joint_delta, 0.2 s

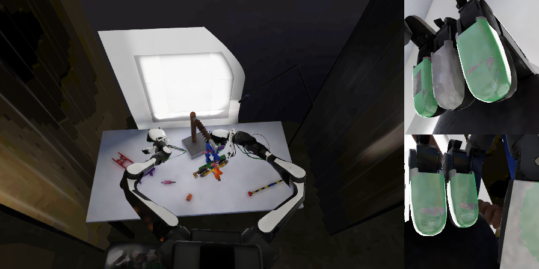R joints -16 -77 85 84 -19 -112, 468 23 181, -52 84 -18, -85 -52 6, 13, tips 45 96 71, 49 57 76, 24 79 11, 36 79 -5, 51 78 -21. L joints 36 -72 89 94 50 -39, 571 351 77, 30 4 -95, 86 42 29, 26, tips 21 -101 67, 22 -47 70, 16 -78 7, 32 -76 -5, 50 -74 -17. Camera -192 45 1306, 56 2 -83, 3 -100 0

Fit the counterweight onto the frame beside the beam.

R506497504483499518487t500500500i500500500 L462545477416414558480t500500500i500500500
